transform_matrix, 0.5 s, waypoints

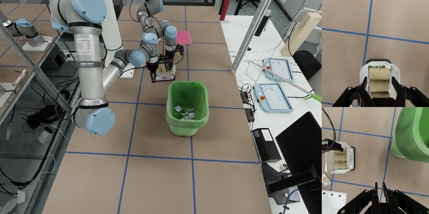R 327 -343 205, 0 0 -100, 14 -99 0, 20. L 434 -86 101, 0 1 -100, 13 -99 -1, 78. Camera 425 -1125 1021, -4 57 -82, 100 5 -1
right matrix: 0.991 0.137 -0.001 0.327 0.137 -0.991 0.000 -0.343 -0.001 0.000 -1.000 0.205; gripper: 0.020
left matrix: 0.991 0.132 0.001 0.434 0.132 -0.991 0.005 -0.086 0.002 -0.005 -1.000 0.101; gripper: 0.078

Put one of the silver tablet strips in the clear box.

right matrix: 0.990 0.138 -0.002 0.327 0.138 -0.990 -0.002 -0.343 -0.003 0.002 -1.000 0.205
left matrix: 0.991 0.134 0.003 0.436 0.134 -0.991 0.002 -0.088 0.003 -0.002 -1.000 0.113
